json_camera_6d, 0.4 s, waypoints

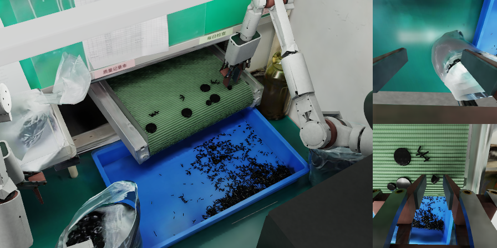R 138 -137 1190, -11 51 85, 84 -41 36, 28. L -347 181 804, 1 66 75, 86 -39 33, 78. Camera 1014, 0 -66 -75
{"right": {"position": [0.138, -0.137, 1.190], "rotation": [-0.538, -0.751, 0.382, 0.835, -0.415, 0.362], "gripper": 0.028}, "left": {"position": [-0.347, 0.181, 0.804], "rotation": [-0.511, -0.644, 0.569, 0.859, -0.394, 0.327], "gripper": 0.078}}

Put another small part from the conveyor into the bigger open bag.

{"right": {"position": [0.139, -0.137, 1.195], "rotation": [-0.589, -0.722, 0.363, 0.799, -0.454, 0.394], "gripper": 0.030}, "left": {"position": [-0.347, 0.181, 0.804], "rotation": [-0.512, -0.645, 0.568, 0.859, -0.394, 0.327], "gripper": 0.078}}
